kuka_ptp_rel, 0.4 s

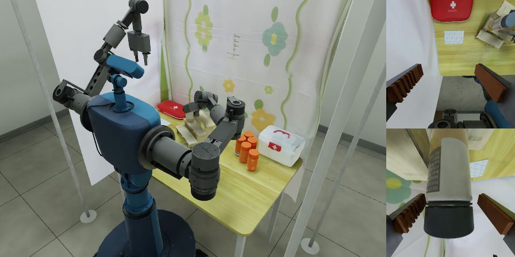R joints -2 102 -44 -73 -36 -23, 520 117 169, 29 77 -57, -93 36 0, 68. L joints -43 88 -13 -99 132 -13, 415 376 417, 1 1 -100, -2 -100 -1, 68. Camera -492 -752 940, 63 53 -56, 64 -77 0

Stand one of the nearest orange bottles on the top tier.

R: PTP_REL {A1 9.33, A2 -10.12, A3 -12.40, A4 0.88, A5 -8.93, A6 10.40}
R: GRIP(67.8)
